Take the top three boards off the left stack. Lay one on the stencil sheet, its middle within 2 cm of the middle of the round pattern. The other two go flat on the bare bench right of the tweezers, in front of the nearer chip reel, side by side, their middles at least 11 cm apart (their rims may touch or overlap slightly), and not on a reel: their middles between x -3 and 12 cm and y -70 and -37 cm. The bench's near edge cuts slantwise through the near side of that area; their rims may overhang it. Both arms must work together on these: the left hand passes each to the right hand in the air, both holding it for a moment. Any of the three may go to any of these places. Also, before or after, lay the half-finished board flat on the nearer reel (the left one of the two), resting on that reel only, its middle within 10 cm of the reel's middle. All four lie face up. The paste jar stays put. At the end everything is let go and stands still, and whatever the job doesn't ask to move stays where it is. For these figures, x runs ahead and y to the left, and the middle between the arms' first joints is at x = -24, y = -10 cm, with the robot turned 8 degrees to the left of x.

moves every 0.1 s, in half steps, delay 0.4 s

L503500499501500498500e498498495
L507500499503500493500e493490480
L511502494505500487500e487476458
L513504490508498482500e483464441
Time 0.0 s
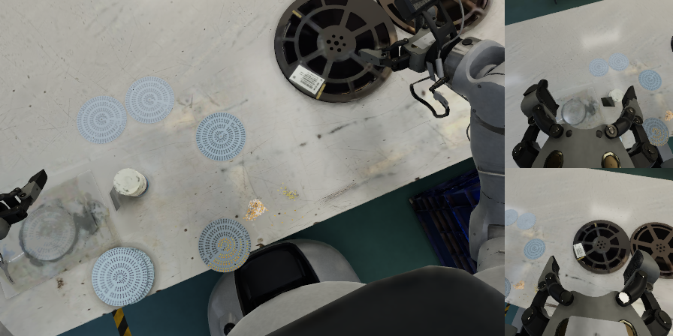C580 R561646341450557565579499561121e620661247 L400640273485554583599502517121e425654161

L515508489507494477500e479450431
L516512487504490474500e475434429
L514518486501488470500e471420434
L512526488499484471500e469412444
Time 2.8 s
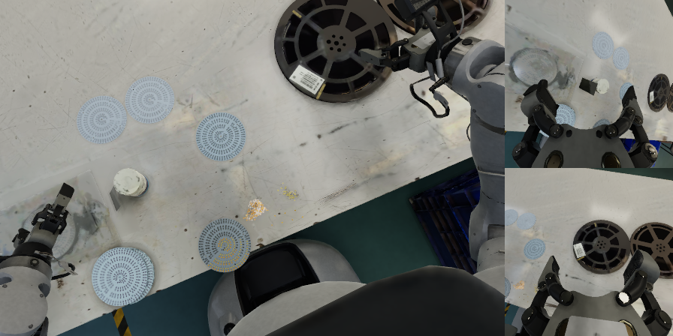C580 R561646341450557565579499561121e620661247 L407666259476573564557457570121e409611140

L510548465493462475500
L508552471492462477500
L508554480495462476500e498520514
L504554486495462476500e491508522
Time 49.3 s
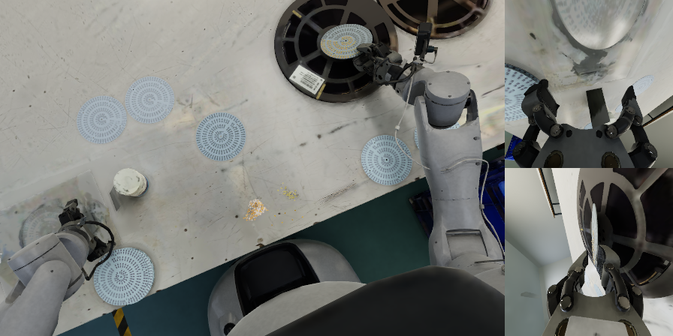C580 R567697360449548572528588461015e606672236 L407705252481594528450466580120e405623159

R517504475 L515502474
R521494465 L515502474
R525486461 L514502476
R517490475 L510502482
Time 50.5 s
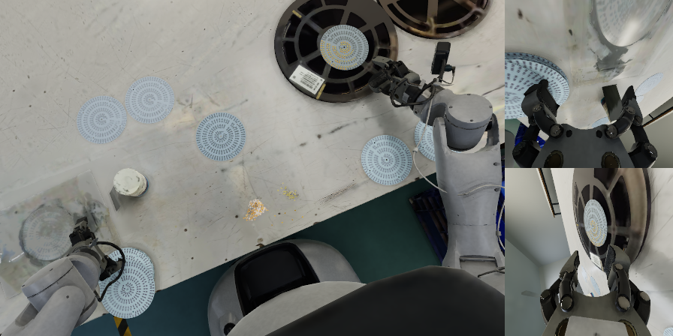C580 R576695348449548572528588461048e611671224 L413705242481594528450466580120e404615154

L502490496
L502488496
L501486498
L500490500
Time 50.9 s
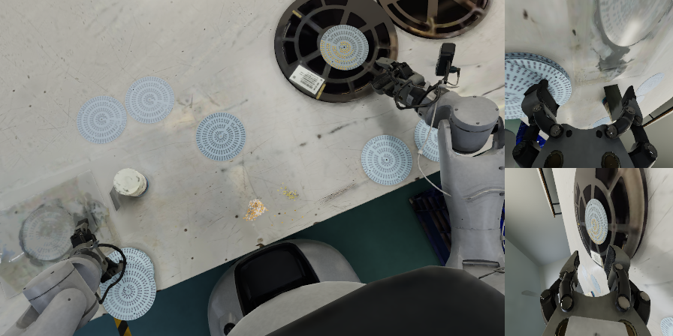C580 R577693346449548572528588461048e612671222 L414705241481594528450466580120e404614153

L497494501
L499496502
L499496502
hold
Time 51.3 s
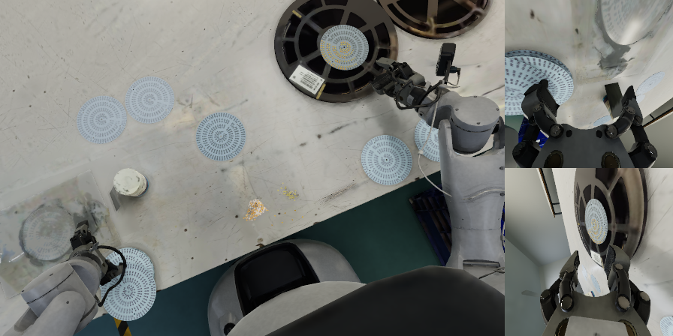C580 R577693346449548572528588461048e612671222 L414704240481594527450467580120e404613153

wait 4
R505488493 L513494490509514504483
R510476487 L527488481518528508483
R518460477 L536492454524532510472
R524448469 L537490446531530513481
R529442467 L535498430531528513472
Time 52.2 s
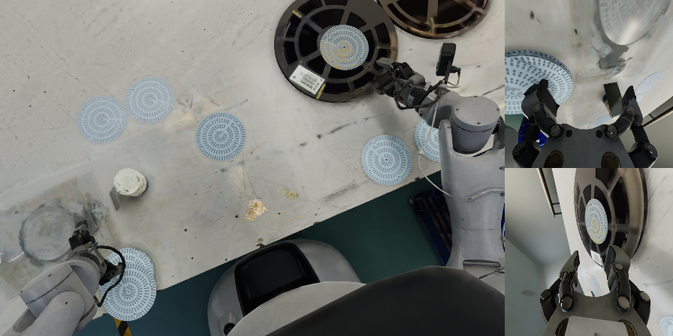C580 R577693346449548572528588461048e612670222 L414702241481593530452464580117e404610152

R530444465 L537504427533526509480
R522456472 L533512421531520509471
R517468481 L530518417532516507480
R508484490 L526524416534510507473
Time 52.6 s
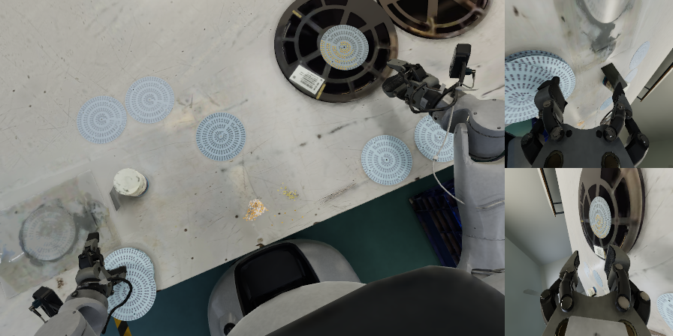C580 R581684341449548571527588461048e615669218 L420697237482580557473440576084e404594149

R503496497 L526528416534506507482
L530524422533502505490
L528518427530496506500
L529514434524490505500
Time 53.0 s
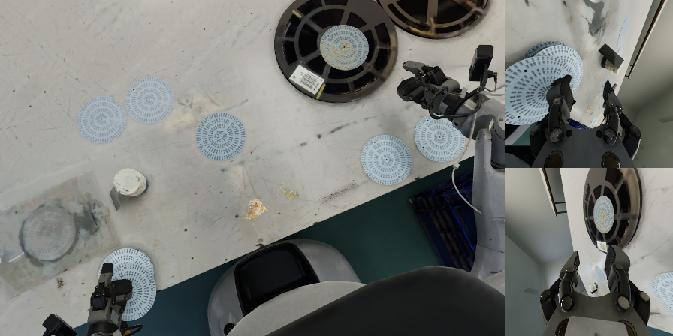C580 R585676336449548572528588461048e617667215 L426696225486558581489418556050e405592149

L530516437516488502500
L528514442506482500500
L527514446500478500500
Re512494498 L524510458499476497500e534534460
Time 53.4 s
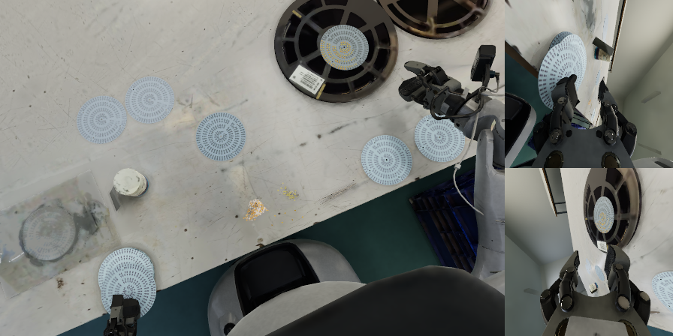C580 R585676335449548572528588461048e617667214 L430697213484535592494406535036e406606146

Re512492498 L518510466499474497500e538530455
L513522469506484502500
L517536470512496507500
L505542483508500508500
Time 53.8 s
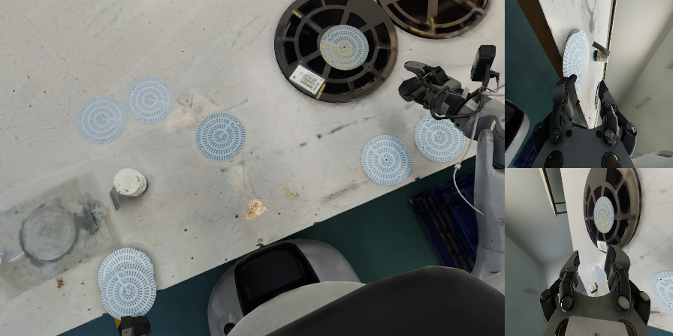C580 R585676335449548572527588461048e618667214 L436699201470527591491404526036e411618140

L499540497e534522475
L490524518e523508481
L485514522
L487506527
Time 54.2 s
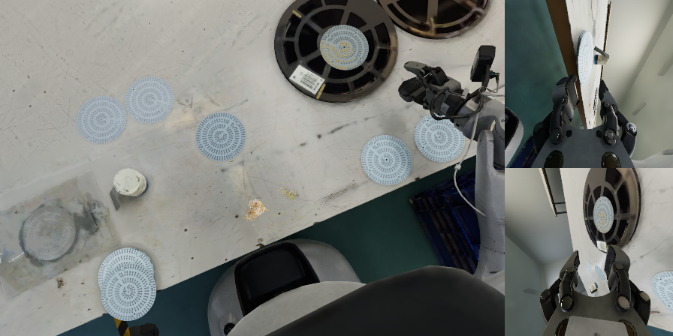C580 R585676335449548572528588461048e618666214 L438703196461522590491402520036e419625133

Re512492498 L490502530
Re513492499 L493498521500500500484e506496490
L498500510500500500484e511494483
L499498497498498499476
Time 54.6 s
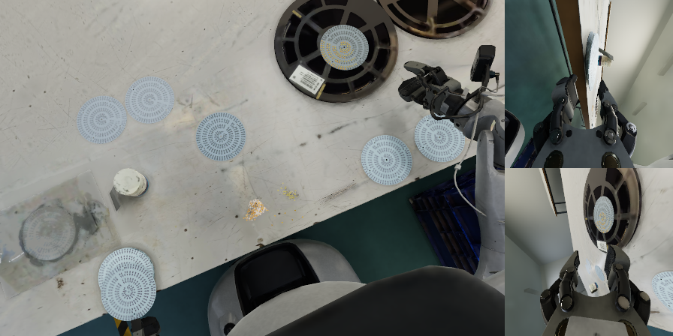C580 R585676335449548572528588461048e619666214 L437709199461521590492402520036e423629130

L502496496498500499484
L502488496498502499487
L501480498500500500495e502480486
L502466496e500470485
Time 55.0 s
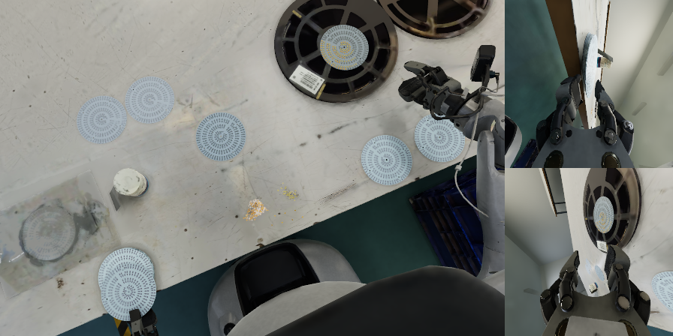C580 R585676335449548572528588461048e620665214 L435708203461521590492402519018e423629129

L500456494
Re512492498 L502474494
Re512492498 L503492497
hold
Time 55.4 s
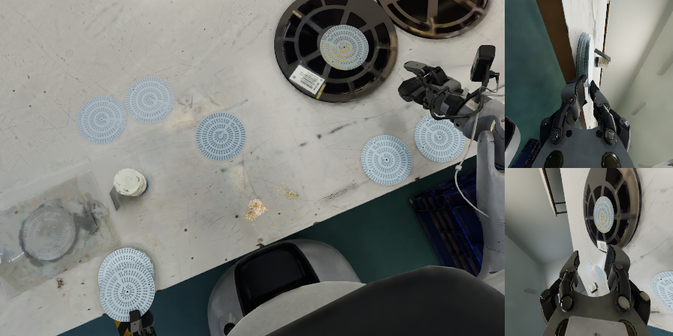C580 R585676335449548572528588461048e620665214 L435705203461521590491402519003e423626128

hold
hold
hold
L488482504496500500498
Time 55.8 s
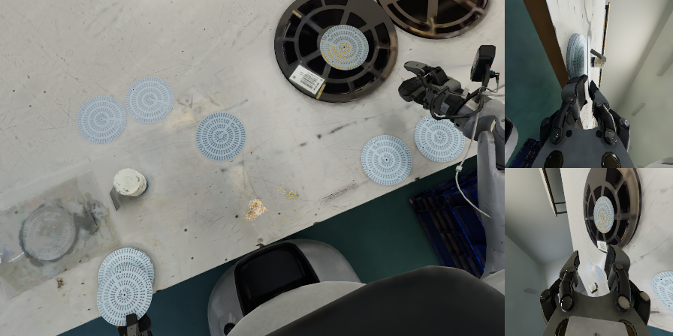C580 R585676335449548572528588461048e622664214 L435700203461521590491402519003e421622128

L475466507494500498498
L448454522491498496498
L426450532487498495498
L408454551490500494498
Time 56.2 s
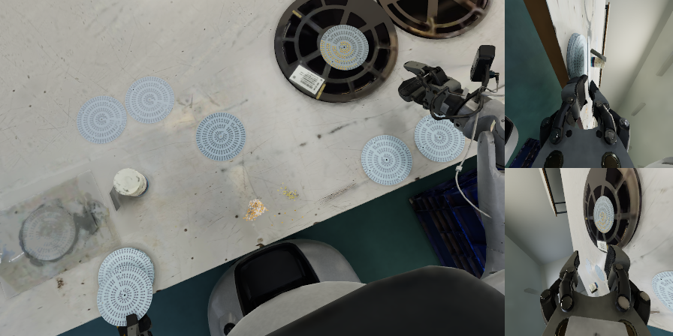C580 R585676335449548572528588461048e622664214 L435700203461522589491402520002e420620129

L395464560489500495498
L388474571488500497498
L385480574492500494498
L370492583490496494498e504440510
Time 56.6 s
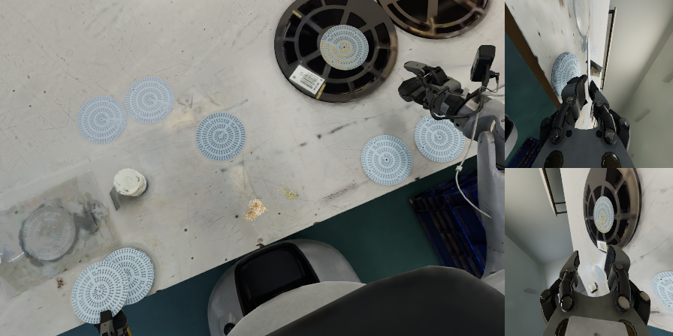C580 R585676335449548572528588461048e622664214 L422691207459530586487405527002e409607141

L360496593491494496498e504464506
L382506592493496497498
L412514581494498498498
L452524554496496498499
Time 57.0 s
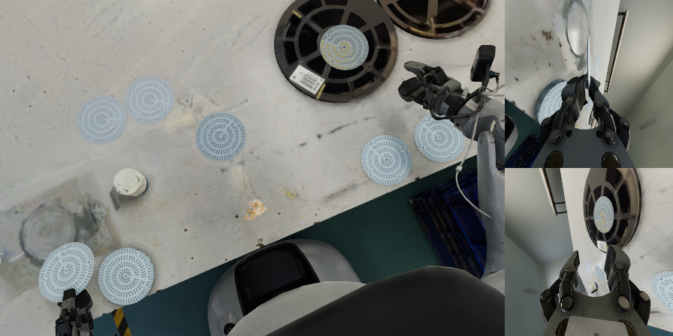C580 R585676335449548572528588461048e622664214 L403690219461541582482409537002e403592152

L472524541498496499499
L489524521
L494516510
L497512501
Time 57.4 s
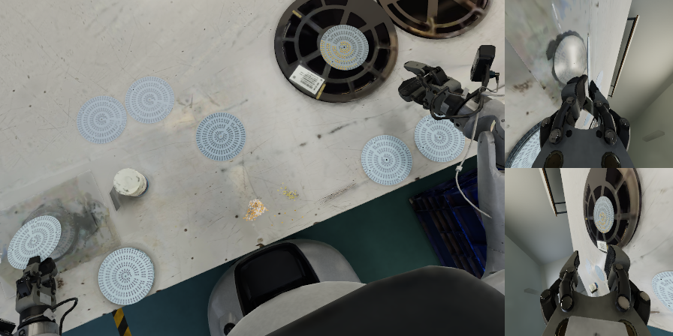C580 R585676335449548572528588461048e622664214 L383693234460549578479413544002e404592151

L497508501
L499508497502500501516
L502510496502500501517
L504514491500500500530
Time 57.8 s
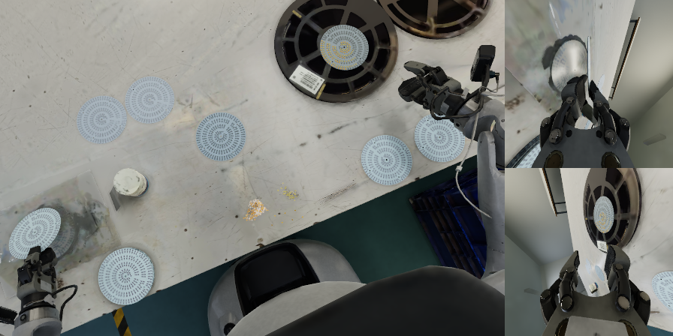C580 R585676335449548572528588461048e622664214 L381698238460550577477413544002e404599149

L504518486498500499521
L505520483498500499523
L506518481500500500514
L511512474500498500508
